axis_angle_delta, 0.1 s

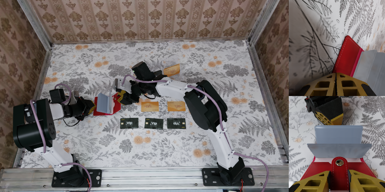R 341 136 73, -3 82 -58, 100 3 0, 21. L 329 275 13, 49 -60 -63, 39 -49 78, 0. Camera -162 -1 947, 50 3 -86, 0 -100 -3

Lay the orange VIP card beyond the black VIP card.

right position: 0.1 0.1 0.3; rotation: 0.94 0.00 0.34 2.6; gripper: 1.1
left position: -0.3 0.1 -0.3; rotation: 0.49 0.83 0.27 1.3; gripper: 0.0
